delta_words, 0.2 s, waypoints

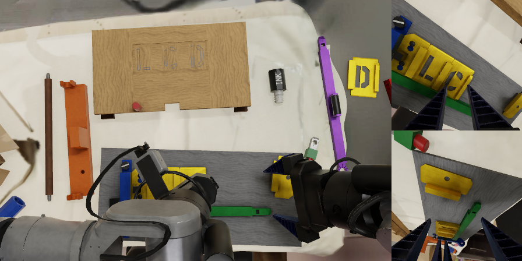R 170 689 -57, -39 92 2, 21 11 -97, 88. L 4 694 -44, 4 96 26, 81 -19 56, 37. Camera 749, 3 100 10, 100 -3 0

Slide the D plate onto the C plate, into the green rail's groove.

R right 15 up 3 away 19 tipaway 3 ccw 4 tipright 2 open 1 L right 1 tipnear 1 ccw 12 tipright 3 close 2
